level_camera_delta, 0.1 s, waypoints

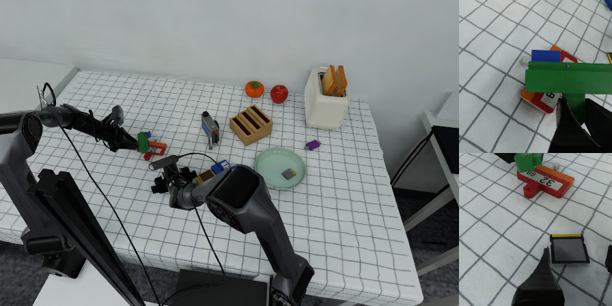R -193 737 489, -34 60 72, 90 -1 43, 61. L -340 708 602, 68 73 11, 31 -15 -94, 20. Camera 766, 0 78 62, 100 -1 0

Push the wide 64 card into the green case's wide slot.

R496512502499501500501 L499499500500500500480
